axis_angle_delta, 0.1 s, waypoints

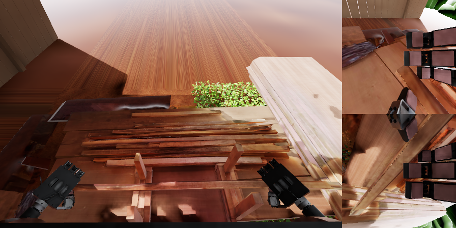R 412 -497 173, 30 49 -82, 91 -41 8, 12, tips -28 91 161, -25 133 161, -38 116 104, -34 134 79. L 408 485 162, 23 -50 -83, -93 -38 -3, 12, tips -27 -97 158, -25 -137 153, -39 -123 102, -37 -142 78. Base. Camera 110 -1 989, 69 -1 -73, 0 -100 0

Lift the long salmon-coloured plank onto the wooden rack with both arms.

right position: 0.0 0.0 -1.6; rotation: 1.00 0.01 0.09 0.4; gripper: 0.9; thumb: 0.0 0.0 0.0; index: 0.0 0.1 0.1; middle: 0.0 -0.1 -0.1; ring: 0.0 0.0 0.0
left position: 0.0 0.0 -1.6; rotation: 0.99 0.04 -0.09 0.6; gripper: 1.0; thumb: 0.1 0.0 0.0; index: 0.0 0.0 0.0; middle: 0.0 0.1 -0.1; ring: 0.0 0.1 -0.1
base: -0.1 0.0 0.0
